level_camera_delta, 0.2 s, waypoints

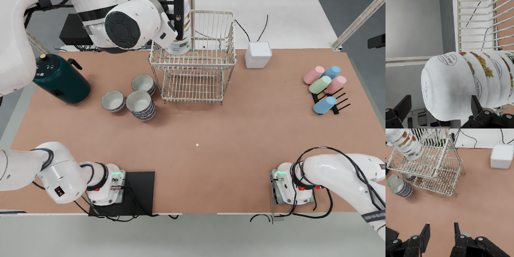R 422 255 305, -41 83 37, 90 30 32, 40. L -98 360 630, 16 39 91, -8 92 -39, 89. Camera 936, -1 93 36, 100 2 0

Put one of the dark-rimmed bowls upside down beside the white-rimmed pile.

R500500500500500500501 L498493487500500500501
